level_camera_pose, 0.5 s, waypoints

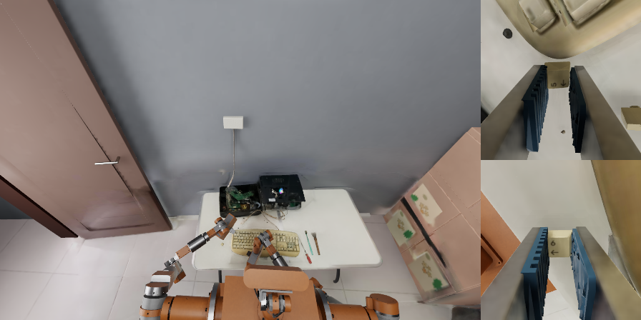R 86 1348 441, 0 100 -1, 48 0 88, 13. L -73 1349 648, 20 94 26, -57 33 -75, 14. Camera 1374, 0 71 70, 100 0 0
R522837360500600499548500588013 L482837412520594526443533425014

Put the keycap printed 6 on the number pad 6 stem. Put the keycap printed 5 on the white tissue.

R541825369501600500535500594008 L491825396508599514436516425008
